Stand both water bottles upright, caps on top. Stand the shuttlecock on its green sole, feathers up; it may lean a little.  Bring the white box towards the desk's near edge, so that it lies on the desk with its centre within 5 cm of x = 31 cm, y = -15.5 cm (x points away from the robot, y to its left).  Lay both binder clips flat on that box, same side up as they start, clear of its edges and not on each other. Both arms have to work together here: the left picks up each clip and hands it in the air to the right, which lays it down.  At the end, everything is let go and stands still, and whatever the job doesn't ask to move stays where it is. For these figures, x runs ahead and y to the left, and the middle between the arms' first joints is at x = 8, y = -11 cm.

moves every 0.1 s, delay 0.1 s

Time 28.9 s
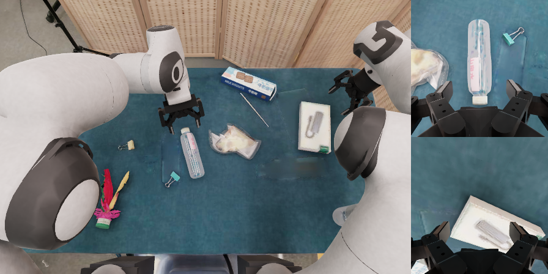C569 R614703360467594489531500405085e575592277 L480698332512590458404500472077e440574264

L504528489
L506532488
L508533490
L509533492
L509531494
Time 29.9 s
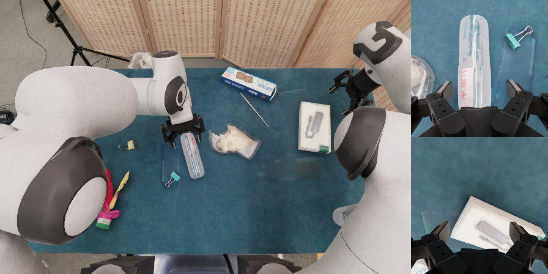C569 R614704360468594489531500405085e575592277 L480712323512590458404499472077e441576266

L508519500
L508519500
L508516501
L508514502
L507511503
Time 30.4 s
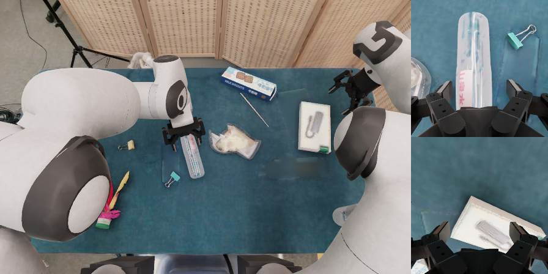C569 R614704361468594489531500405085e575592277 L481714322511590458404499472077e442577266

L507510504
L507510504
L507510504
L507509504
L505507504
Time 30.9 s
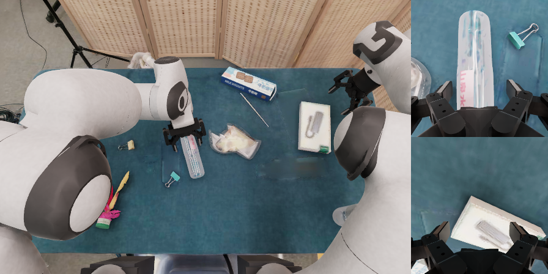C569 R614704361468594489531500405085e575592277 L482716322512590458404499472077e442578267

L504504504
L502501504
L501499503
L500498501
L499498500
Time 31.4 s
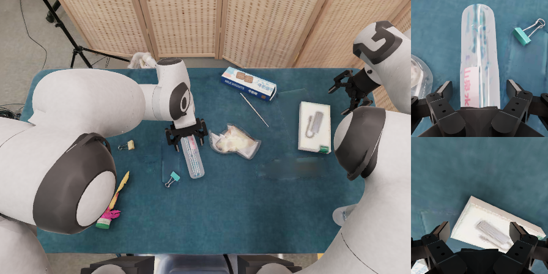C569 R614704361468594489531500405085e575592277 L483717324512590458404500472077e442579268

L499498499
L499499498
L499499498
L499499498
L499499498
L499499498
L499499498
L499499499
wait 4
L499499500500500500460
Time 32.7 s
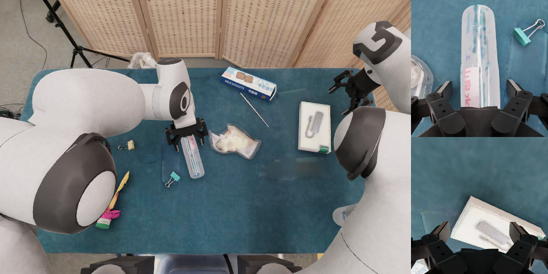C569 R614704360468594489532500405085e575592277 L483717323512590458404500473077e442579268

L499499500500500500460
L499499500500500500460
L499499500500500500460
L499499500500500500460
L499499500500500500460
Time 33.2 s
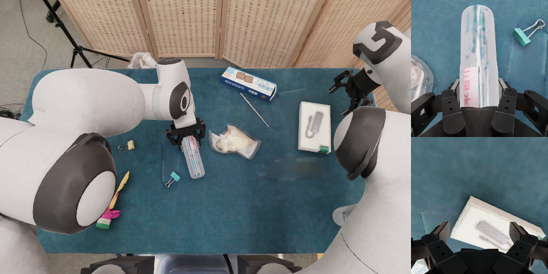C569 R614704360468594489532500405085e575592277 L483717323512590458404500473049e442579268

L499499500500500500460
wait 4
L499483502501500501490
L499467504503500501490
L499450515510498505490
L498439524516496509490
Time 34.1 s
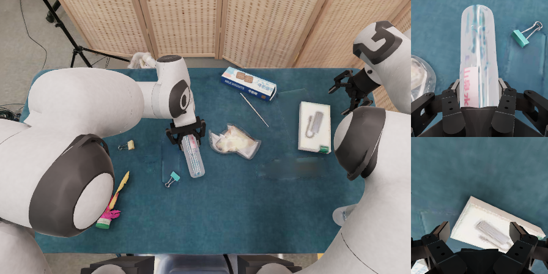C569 R614704360468594489532500405085e575592277 L483712325513591460404501473049e442576265

L496435528521494513490
L496436527524494516490
L498445527525493516490
L499453526526493516490
L499466527526493515490
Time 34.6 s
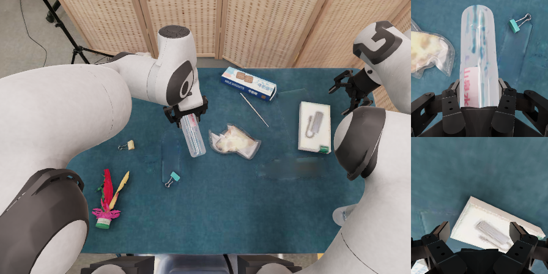C569 R614704360468594489532500405085e575592277 L483686339498599488407494465049e441566253

L499475529526493514490
L499482529525493513490
L500485529525493513490
L501486529526494513490
L503485529526494512490
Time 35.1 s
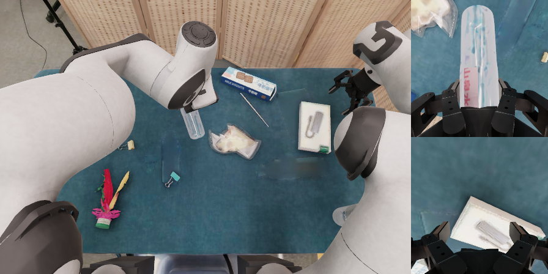C569 R614704360468594489532500405085e575592277 L481679350481597515411489456049e443564247

L505486528526494511490
L506487528526495511490
L506490529526495511490
L508492530526495511490
L509496531526495511490
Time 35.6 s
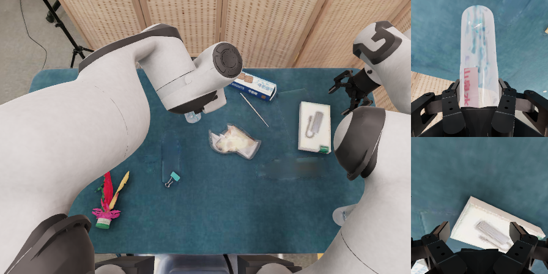C569 R614704360468594489532500405085e575592277 L479673359463584541416490446049e447564246

L510499532525495512490
L511509533525495512490
L512517533526495512490
L513528532526496512490
L513536531526496512490
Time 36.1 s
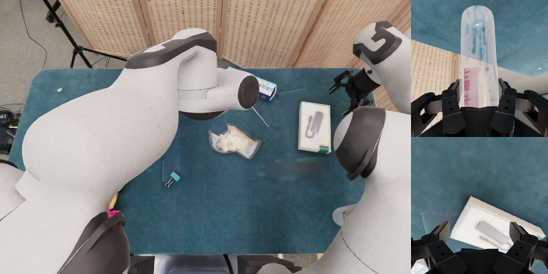C569 R614704360468594489532500405085e575592277 L478674367448562559422494437049e456570249

L514537528521498510490
L514534527517499507490
L514522522511501504490
L513516520508502502490
L512512518506503501490
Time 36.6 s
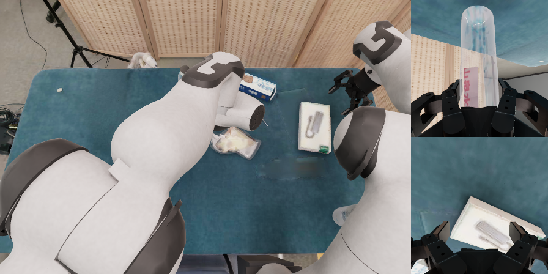C569 R614704360468594489532500405085e575592277 L479686373440547564426496433049e467580255

L512509515506503500490
L512512512505503500490
L512514510505503499490
L511516509505503499490
L511516508505503499490
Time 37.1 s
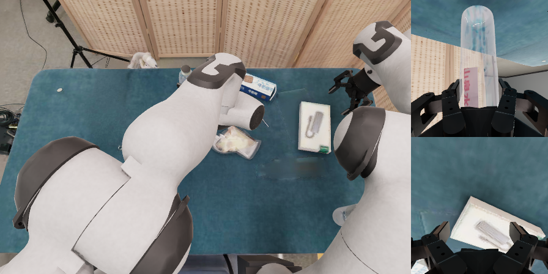C569 R614704360468594489532500405085e575592277 L479688375439546565426497433049e468583257

L511517508504503499490
L512517508504503499490
L512515509504503499490
L513512509504503499490
L513509509504503498490
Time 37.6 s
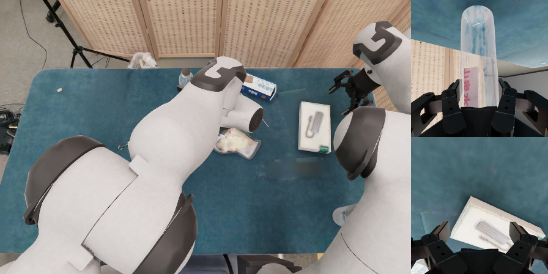C569 R614704360468594489532500405085e575592277 L479691375439546565426496433049e470585257

L512508508504503498490
L512507507504503498490
L511507507504503498490
L510508506503503499490
L508507504502503499490
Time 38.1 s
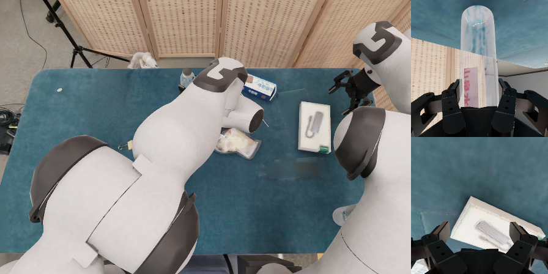C569 R614704360468594489532500405085e575592277 L481692376440545567425499434049e470586258

L506504502
L503500500
L502499499
hold
hold
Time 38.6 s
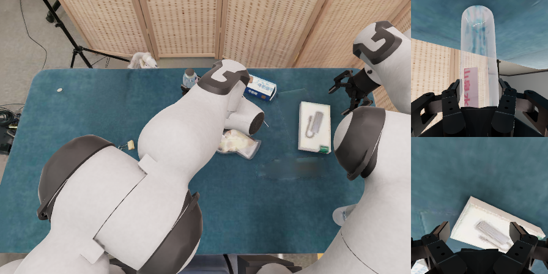C569 R614704360468594489532500405085e575592277 L482693377442544568424500435049e471588259

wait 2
L499499499500500500536
L499499499500500500536
L499499499500500500536
L499499499500500500528
L498499499500499500516
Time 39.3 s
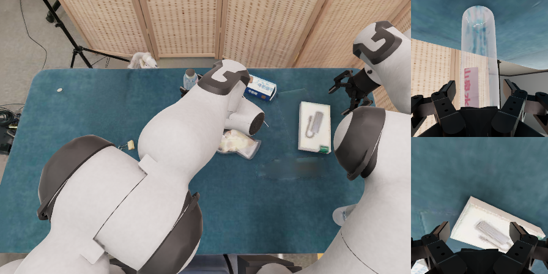C569 R614704360468594489532500405085e575592277 L482693377442544568424500435080e471588259

L498499499
L498499499
L498499498
L499499498
L499500498
L499500498
L499500498
L499500498
R500513499 L508493488
R500526497 L517486478
R499527497 L517486477
